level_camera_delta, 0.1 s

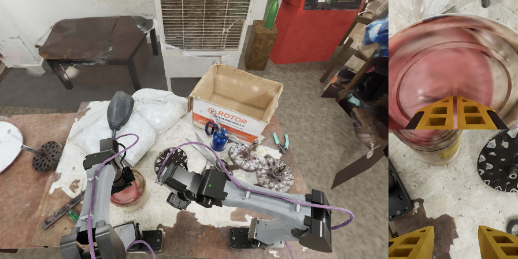R -56 706 210, -43 88 22, 46 0 89, 39. L -258 775 257, -1 100 4, 86 -1 50, 0. Camera 899, 1 83 56, 100 -1 0

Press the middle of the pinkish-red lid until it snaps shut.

R500500500500500500501 L500522501498500500500
